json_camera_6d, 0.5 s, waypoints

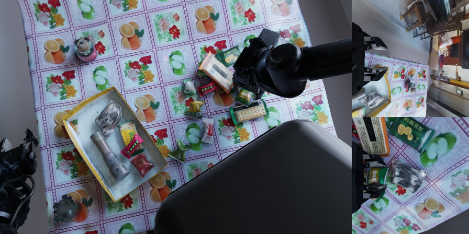R 227 -78 906, 21 32 92, 83 45 -34, 48. L -389 56 717, -29 -54 79, 92 -39 8, 50. Camera 890, 0 -20 -98
{"right": {"position": [0.227, -0.078, 0.906], "rotation": [0.525, -0.833, 0.174, 0.826, 0.448, -0.342], "gripper": 0.048}, "left": {"position": [-0.389, 0.056, 0.717], "rotation": [-0.263, -0.748, -0.610, 0.919, -0.387, 0.078], "gripper": 0.050}}

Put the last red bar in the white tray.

{"right": {"position": [0.191, -0.083, 0.864], "rotation": [0.533, -0.826, 0.185, 0.823, 0.456, -0.338], "gripper": 0.045}, "left": {"position": [-0.388, 0.056, 0.717], "rotation": [-0.262, -0.748, -0.610, 0.919, -0.386, 0.078], "gripper": 0.051}}
